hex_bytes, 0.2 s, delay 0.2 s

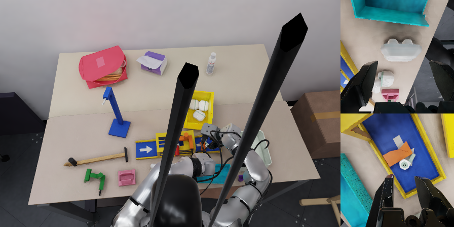R 179 953 393, -23 97 11, 42 0 91, 26. L 60 958 258, -26 97 -4, 13 0 -99, 71. Camera 1004, 0 87 49, 100 -1 0

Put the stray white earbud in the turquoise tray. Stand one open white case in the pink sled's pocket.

7FE8028668077FD7D3BC57FA7D28638297FB82D1F9
